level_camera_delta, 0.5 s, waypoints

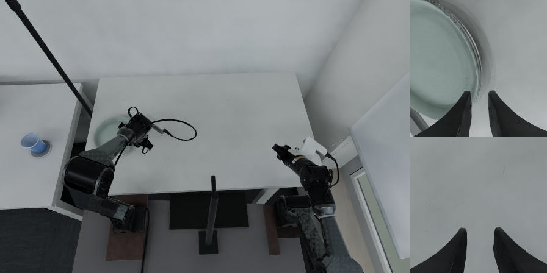R 287 799 365, -9 74 67, 82 44 -37, 23. L -276 872 441, -36 91 18, 79 41 -46, 14. Camera 952, 1 88 47, 100 -1 0

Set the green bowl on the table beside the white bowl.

R500500500500500500502 L504491498500501500499
